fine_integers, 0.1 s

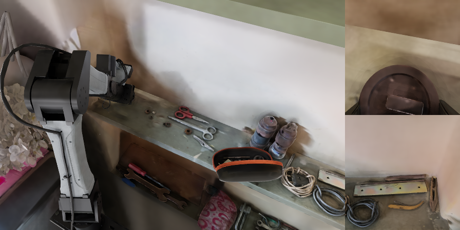R 276 -353 761, 84 1 -54, 0 -100 -2, 98. L 422 497 492, 67 16 -73, 23 -97 0, 54. Camera -118 8 1149, 60 32 -74, 48 -88 1
27585,-35252,76128,-27370,88,-15010,9808,42150,49695,49230,-28255,-3312,-11199,5380

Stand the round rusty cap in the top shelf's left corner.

27583,-35236,76129,-27365,85,-15009,9820,42107,50856,47986,-27915,-3938,-10877,1300
